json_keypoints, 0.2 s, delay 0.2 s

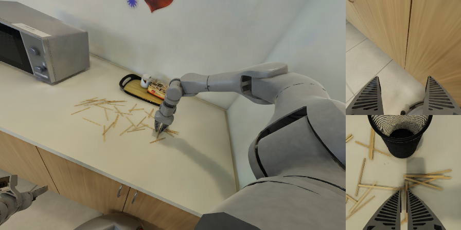R 523 -389 23, 12 -8 -99, -61 -79 -1, 14. L 455 224 -176, 53 -2 -85, -2 -100 1, 119. Base. Head -33 45. Camera 60 -10 641, 57 -54 -62, -45 -84 32
{"right": {"points": [508.5, -378.7, 141.6, 533.0, -375.2, 23.0, 512.1, -402.3, 22.8]}, "left": {"points": [391.4, 226.9, -74.4, 453.3, 154.8, -175.4, 456.1, 293.6, -177.4]}, "base": [0.0, 0.0, 0.000], "head": [-0.583, 0.785]}

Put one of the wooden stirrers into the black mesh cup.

{"right": {"points": [505.0, -380.3, 136.6, 528.6, -376.9, 17.8, 507.7, -403.8, 17.7]}, "left": {"points": [391.6, 226.9, -74.2, 453.3, 154.9, -175.3, 456.1, 293.7, -177.2]}}
